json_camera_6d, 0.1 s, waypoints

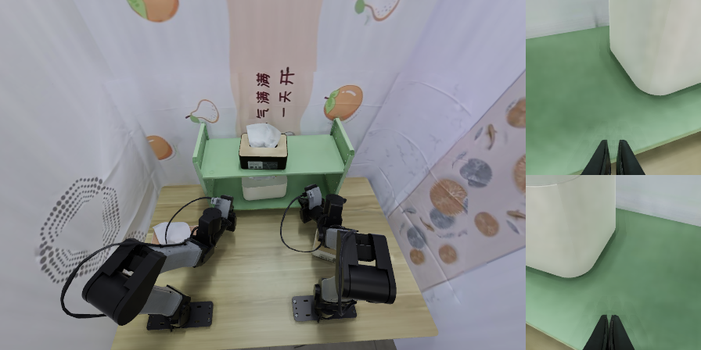R 151 102 874, -44 -37 82, 88 -35 32, 3. L -127 130 856, 25 -42 87, 96 19 -19, 7. Camera 834, -1 -65 -76
{"right": {"position": [0.151, 0.102, 0.874], "rotation": [-0.170, -0.862, -0.477, 0.882, -0.349, 0.316], "gripper": 0.003}, "left": {"position": [-0.127, 0.130, 0.856], "rotation": [0.088, -0.886, -0.455, 0.964, 0.191, -0.186], "gripper": 0.007}}

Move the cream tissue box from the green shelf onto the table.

{"right": {"position": [0.138, 0.083, 0.877], "rotation": [-0.139, -0.782, -0.608, 0.841, -0.418, 0.345], "gripper": 0.003}, "left": {"position": [-0.113, 0.106, 0.859], "rotation": [0.058, -0.804, -0.591, 0.957, 0.213, -0.196], "gripper": 0.008}}
